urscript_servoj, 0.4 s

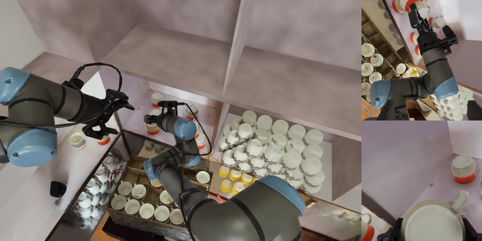R joints -42 -138 -75 -2 95 22, 695 306 168, 51 65 -56, 58 -74 -34, 69. L joints -52 -64 -100 -97 52 -22, 439 272 461, 50 -39 -77, 67 -39 63, 87. Camera 80 -20 1002, 59 19 -78, 30 -95 0
servoj([-0.7279, -2.3999, -1.3147, -0.0411, 1.6500, 0.3850]) # right
rq_move(55) # right
servoj([-0.9063, -1.1156, -1.7446, -1.6957, 0.9088, -0.3866]) # left
rq_move(1) # left

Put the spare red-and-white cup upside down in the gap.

servoj([-0.7503, -2.3862, -1.2652, -0.3918, 1.6152, 0.0957]) # right
rq_move(127) # right
rq_move(0) # left
